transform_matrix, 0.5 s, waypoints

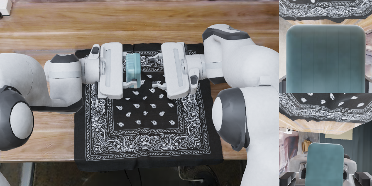R 555 -66 193, -6 100 -7, -100 -6 -7, 78. L 551 4 216, 0 -100 -1, 100 0 1, 76. Camera 17 -3 1134, 44 -1 -90, -3 -100 0
right matrix: 0.078 -0.995 -0.057 0.555 -0.066 -0.063 0.996 -0.066 -0.995 -0.073 -0.071 0.193; gripper: 0.078
left matrix: 0.012 1.000 0.003 0.551 0.013 0.003 -1.000 0.004 -1.000 0.012 -0.013 0.216; gripper: 0.076

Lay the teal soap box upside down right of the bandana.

right matrix: 0.004 -1.000 0.001 0.555 0.000 0.001 1.000 -0.058 -1.000 -0.004 0.000 0.189
left matrix: 0.004 1.000 0.001 0.555 -0.003 0.001 -1.000 0.002 -1.000 0.004 0.003 0.210; gripper: 0.066
